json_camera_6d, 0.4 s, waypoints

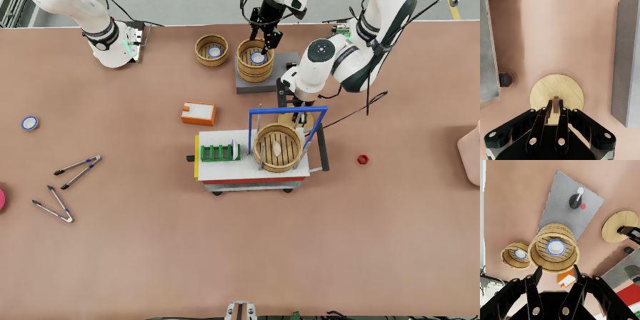R 64 -408 945, -29 50 82, 51 80 -31, 74. L 217 -162 1012, 2 35 94, -2 -94 35, 23. Camera 933, -2 -35 -94
{"right": {"position": [0.064, -0.408, 0.945], "rotation": [0.811, -0.329, 0.483, 0.510, 0.803, -0.309], "gripper": 0.074}, "left": {"position": [0.217, -0.162, 1.012], "rotation": [-1.000, 0.027, 0.009, -0.023, -0.938, 0.347], "gripper": 0.023}}

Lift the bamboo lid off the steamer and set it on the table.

{"right": {"position": [0.064, -0.408, 0.953], "rotation": [0.812, -0.333, 0.479, 0.510, 0.803, -0.308], "gripper": 0.074}, "left": {"position": [0.218, -0.166, 1.004], "rotation": [-1.000, 0.028, 0.009, -0.023, -0.938, 0.347], "gripper": 0.040}}
